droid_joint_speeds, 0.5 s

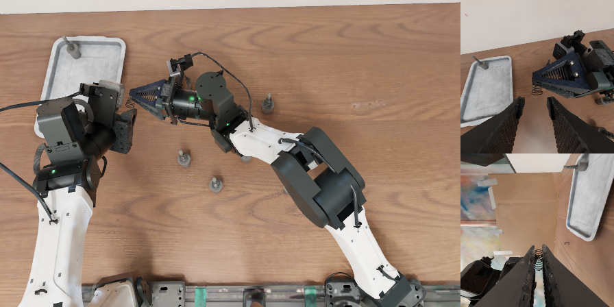R joints 42 137 90 48 -38 91, 407 242 177, 19 98 1, 0 1 -100, 14. L joints 11 71 47 -16 22 18, 361 262 192, 77 -22 -59, -28 -96 -2, 31. Camera 24 24 895, 33 3 -94, -1 -100 -3

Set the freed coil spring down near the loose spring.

[0.00, 0.00, 0.00, 0.00, 0.00, 0.00, 0.92, 0.00, 0.00, 0.00, 0.00, 0.00, 0.00, 0.68]
